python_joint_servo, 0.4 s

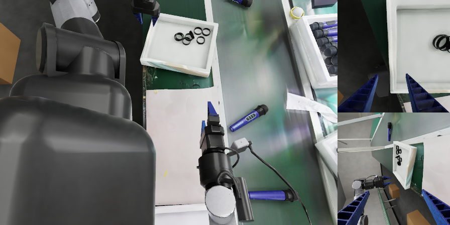R joints -82 -46 90 -112 -148 0 -75, 291 170 259, 8 93 -37, -3 -37 -93, 103. L joints 32 61 42 -75 74 88 56, 70 649 127, 0 0 -100, 98 -22 0, 56. Camera 163 0 874, 0 27 -96, 100 -1 0
right.servo_j([-1.424, -0.807, 1.577, -1.951, -2.579, 0.004, -1.302])
right.gripper.move(0.103)
left.servo_j([0.551, 1.064, 0.726, -1.302, 1.288, 1.528, 0.969])
left.gripper.move(0.056)

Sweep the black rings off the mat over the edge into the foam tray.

finish()
